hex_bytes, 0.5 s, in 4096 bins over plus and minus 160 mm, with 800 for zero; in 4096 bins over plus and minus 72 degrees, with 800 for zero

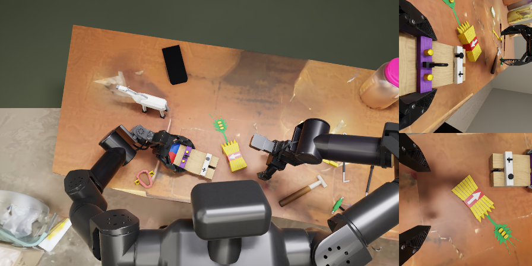R 258 1245 304, -21 97 9, 37 0 93, 101. L -21 1290 324, 81 51 -29, -34 0 -94, 92. Camera 1315, 1 95 32, 100 -1 0

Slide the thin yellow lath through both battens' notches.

6CC8877B580380B810052800800800800800800800
